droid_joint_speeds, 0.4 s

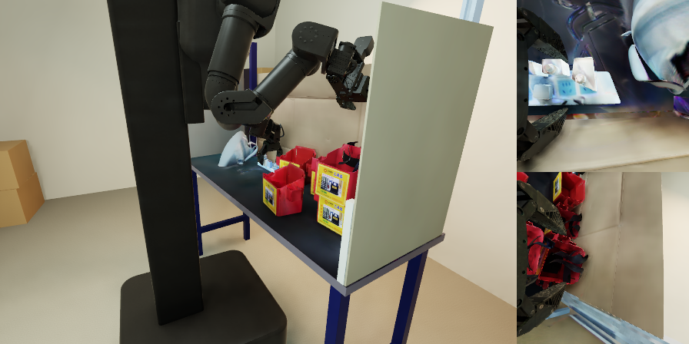R joints 18 -9 -26 -154 16 71 58, 381 -319 385, 78 25 -57, 31 -95 0, 95. L joints -10 14 -3 -67 95 -7 70, 379 380 5, 2 20 -98, 100 9 4, 93. Camera -312 -961 489, 40 86 -32, 91 -42 0

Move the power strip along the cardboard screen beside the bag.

[0.00, 0.00, 0.00, 0.00, 0.00, 0.00, 0.00, 0.00, 0.10, 0.04, 0.02, -0.31, 0.00, 0.00, 0.21, 0.03]
